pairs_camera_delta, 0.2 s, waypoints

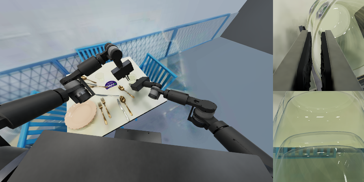R -37 -84 755, -60 -17 78, -69 59 -41, 71. L -76 -108 688, 24 43 87, 81 -58 6, 5. Base. Head 6 54. Camera 609, 0 -57 -82

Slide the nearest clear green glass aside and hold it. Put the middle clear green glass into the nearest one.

R: position x=-2 y=+0 z=-2 rotation rx=+0.8 ry=-1.3 rz=-0.3 grip=-6 | L: position x=+0 y=+0 z=+0 grip=-5 | head pan=+0.0 tilt=-0.2
